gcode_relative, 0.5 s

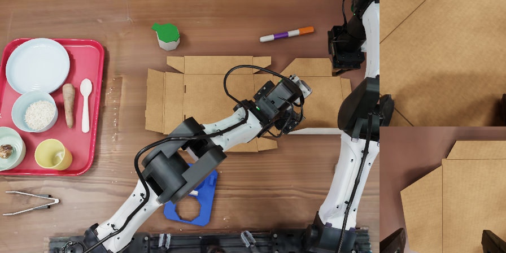R 464 -352 86, -7 0 -100, -100 4 7, 63. L 371 -227 16, 41 -54 -73, -80 -60 0, 90. Camera 45 44 905, 29 0 -96, -2 -100 -1

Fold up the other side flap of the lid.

T1 G91 G1 X14.7 Y-1.6 Z-14.4 A0.2 B-1.2 C0.3 S67.3
T2 G91 G1 X0.0 Y0.0 Z0.0 A0.0 B0.0 C0.0 S89.8
